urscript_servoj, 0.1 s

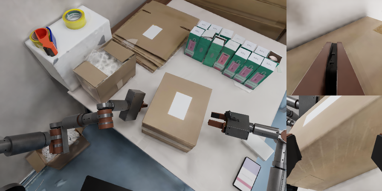R joints -72 39 98 -78 120 91 -39, 524 -375 911, 11 95 -28, 80 -25 -54, 72. L joints -127 -104 142 -93 -1 86 -145, 533 -43 844, 53 -44 -73, 76 -13 63, 0. Camera 133 -151 1678, 47 14 -87, 29 -96 1
servoj([-1.2505, 0.6876, 1.7120, -1.3562, 2.0979, 1.5912, -0.6837]) # right
rq_move(1) # right
servoj([-2.2161, -1.8140, 2.4861, -1.6210, -0.0157, 1.4996, -2.5244]) # left
rq_move(255) # left

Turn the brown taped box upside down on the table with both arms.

servoj([-1.1955, 0.7479, 1.6315, -1.1790, 2.0430, 1.6898, -0.9748]) # right
rq_move(0) # right
servoj([-2.2450, -1.7850, 2.4681, -1.5532, -0.0546, 1.4013, -2.5202]) # left
